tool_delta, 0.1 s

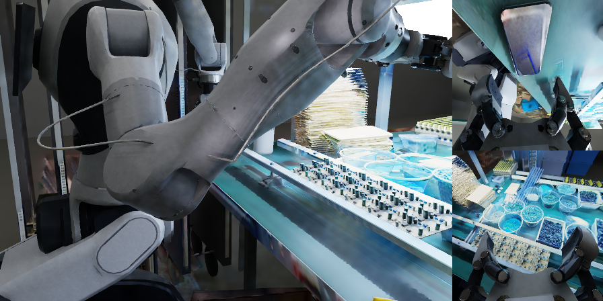R 321 8 679, 74 24 63, 65 0 -76, 126. L -49 237 1338, 0 99 -15, 100 0 1, 97. Camera 334, 0 23 97, 100 0 0

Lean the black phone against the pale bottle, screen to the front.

L492501528500487500501
